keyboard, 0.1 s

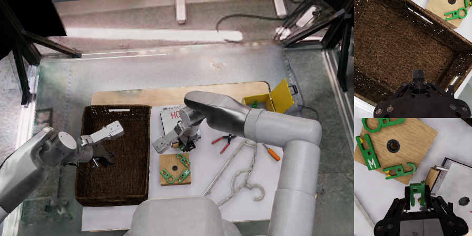R 2 1139 393, -15 98 -10, -56 0 83, 21. L -241 1021 323, 35 91 23, 56 0 -83, 0. Camera 1238, -2 91 41, 100 2 0

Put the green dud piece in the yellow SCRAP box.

R> d6 r2 w4 e1 x21
